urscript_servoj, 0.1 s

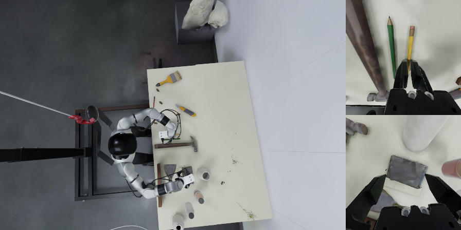R joints -70 -64 38 24 57 70 19, 368 -246 68, 46 15 -87, 31 -95 0, 81. L joints -95 35 -90 32 13 -48 -64, 294 56 13, -1 0 -100, 4 100 0, 7. Camera 283 -45 1360, 3 18 -98, 99 -11 1
servoj([-1.2147, -1.1091, 0.6594, 0.4140, 0.9996, 1.2193, 0.3293]) # right
rq_move(1) # right
servoj([-1.6619, 0.6029, -1.5622, 0.5501, 0.2209, -0.8366, -1.1254]) # left
rq_move(235) # left

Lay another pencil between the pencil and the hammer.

servoj([-1.6579, 0.5960, -1.5676, 0.5557, 0.2300, -0.8327, -1.1225]) # left
rq_move(181) # left
